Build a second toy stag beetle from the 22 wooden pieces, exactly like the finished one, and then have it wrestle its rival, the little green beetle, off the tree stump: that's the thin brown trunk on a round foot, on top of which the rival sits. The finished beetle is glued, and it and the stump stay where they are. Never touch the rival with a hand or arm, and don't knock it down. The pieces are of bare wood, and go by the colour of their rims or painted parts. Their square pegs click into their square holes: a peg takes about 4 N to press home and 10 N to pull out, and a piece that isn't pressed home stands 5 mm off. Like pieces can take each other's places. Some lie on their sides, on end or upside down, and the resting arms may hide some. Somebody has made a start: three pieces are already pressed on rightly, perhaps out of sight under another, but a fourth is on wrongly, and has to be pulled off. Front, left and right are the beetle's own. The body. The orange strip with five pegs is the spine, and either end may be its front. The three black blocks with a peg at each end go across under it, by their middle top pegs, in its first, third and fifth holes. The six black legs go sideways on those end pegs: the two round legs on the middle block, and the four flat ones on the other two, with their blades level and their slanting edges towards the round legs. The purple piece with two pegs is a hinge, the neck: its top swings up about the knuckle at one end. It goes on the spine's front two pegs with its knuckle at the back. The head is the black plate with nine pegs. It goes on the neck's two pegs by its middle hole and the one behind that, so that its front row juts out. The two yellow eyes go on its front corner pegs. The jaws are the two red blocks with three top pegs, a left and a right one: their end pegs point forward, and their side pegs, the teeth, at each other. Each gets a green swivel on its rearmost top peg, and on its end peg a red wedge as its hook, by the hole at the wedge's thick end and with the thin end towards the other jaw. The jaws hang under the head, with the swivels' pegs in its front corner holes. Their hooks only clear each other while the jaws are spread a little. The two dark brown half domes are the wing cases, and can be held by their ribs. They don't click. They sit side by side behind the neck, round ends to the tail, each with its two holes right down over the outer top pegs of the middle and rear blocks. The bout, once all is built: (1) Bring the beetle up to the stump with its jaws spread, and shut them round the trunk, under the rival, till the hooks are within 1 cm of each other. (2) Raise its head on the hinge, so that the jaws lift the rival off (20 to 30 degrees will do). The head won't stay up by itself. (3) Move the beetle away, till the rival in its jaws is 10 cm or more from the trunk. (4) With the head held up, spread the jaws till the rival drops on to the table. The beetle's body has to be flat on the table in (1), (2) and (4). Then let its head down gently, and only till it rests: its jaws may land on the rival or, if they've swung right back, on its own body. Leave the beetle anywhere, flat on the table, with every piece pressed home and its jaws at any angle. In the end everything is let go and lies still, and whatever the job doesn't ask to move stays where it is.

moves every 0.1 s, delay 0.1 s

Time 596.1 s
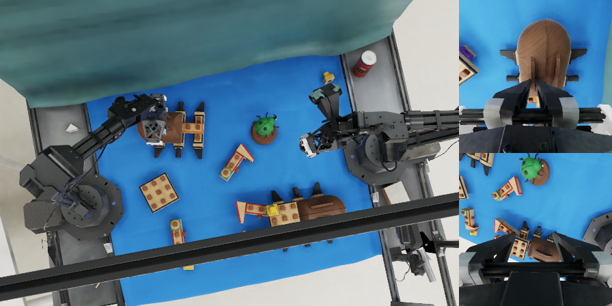C578 R552786314469595499587529540066 L443827337503600496504504600007

L501500496
L500498495
L498499494
L499499495
L500500496
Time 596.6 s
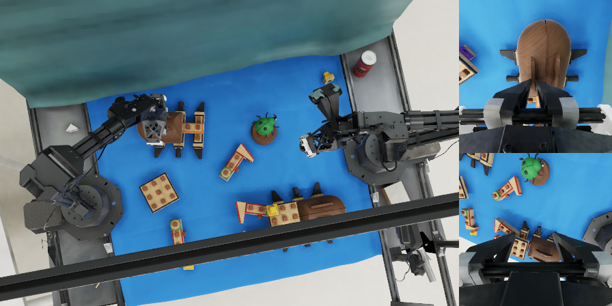C578 R552786314469595499587529540066 L443827337504600496504504600007

L500502495
L500500500
L500500500
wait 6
L500502499
L500505499500500500494
L499507498
L500500500
L500500500
L500500500
hold
hold
L500499500500500499514
L500500500500500500513
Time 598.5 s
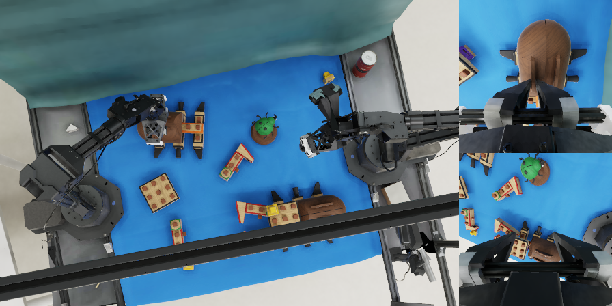C578 R552786314469595499587529540066 L443827337504600496504504600008

L501499501501500500510
hold
hold
hold
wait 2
